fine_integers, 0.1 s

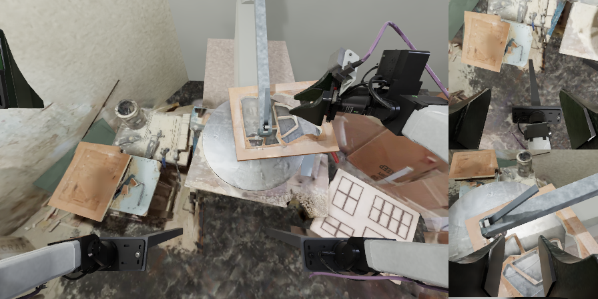R 365 -182 156, 32 90 -29, 94 -34 -3, 41. L 273 356 319, 48 1 -88, -1 -100 -2, 87. Camera 90 0 611, 32 0 -95, 0 -100 0
36461,-18237,15590,-17197,-11693,-12417,4101,27285,35568,31942,-30249,270,-7797,8700

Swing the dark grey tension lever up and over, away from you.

35691,-18816,16847,-16665,-11936,-12542,4518,27270,35562,31955,-30251,277,-7801,8700
